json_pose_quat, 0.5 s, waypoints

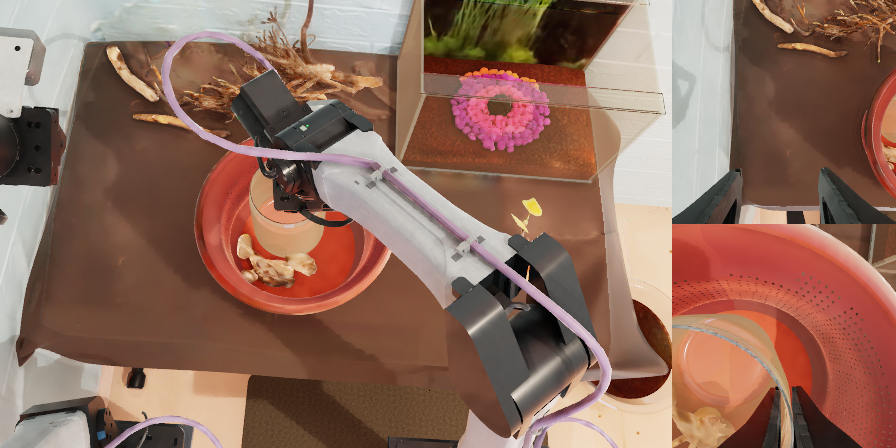R 329 -17 132, 31 -12 -94, 8 -99 15, 5. L 278 270 305, 50 -1 -86, 0 -100 1, 39. Camera -3 2 870, 36 -5 -93, 5 -100 7
{"right": {"position": [0.329, -0.017, 0.132], "rotation": [0.068, 0.984, 0.052, 0.155], "gripper": 0.005}, "left": {"position": [0.278, 0.270, 0.305], "rotation": [0.003, 0.965, -0.001, 0.262], "gripper": 0.039}}

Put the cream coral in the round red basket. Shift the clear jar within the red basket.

{"right": {"position": [0.325, -0.016, 0.130], "rotation": [0.058, 0.985, 0.050, 0.153], "gripper": 0.000}, "left": {"position": [0.278, 0.270, 0.304], "rotation": [0.003, 0.966, 0.000, 0.260], "gripper": 0.040}}
